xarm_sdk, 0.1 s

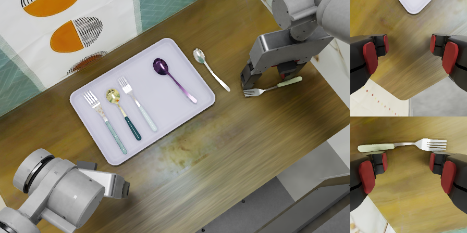R 378 -320 18, 1 0 -100, 36 93 0, 106. L 372 268 97, 0 1 -100, -70 -71 -1, 106. Camera 222 128 1032, 20 -14 -97, -56 -83 0
right.set_servo_cartesian([377.7, -319.6, 18.2, 180.0, 0.5, 159.1])
right.set_gripper_position(850)
left.set_servo_cartesian([372.0, 268.0, 97.1, -179.6, 0.2, -44.8])
left.set_gripper_position(850)

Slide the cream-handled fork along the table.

right.set_servo_cartesian([366.2, -316.4, 18.2, 180.2, 0.0, 154.8])
right.set_gripper_position(849)
